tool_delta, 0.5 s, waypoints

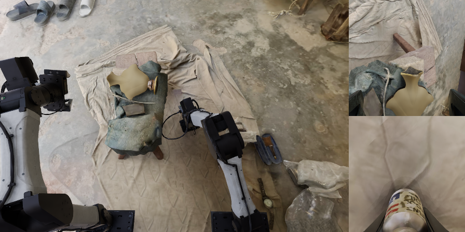R 74 999 391, -4 98 20, 93 -3 36, 31. L -365 575 365, 0 76 65, 7 -65 76, 82. Camera 1031, 0 91 41, 100 0 0

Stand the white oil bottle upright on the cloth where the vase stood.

R495500503503498502493 L500500500500500500501
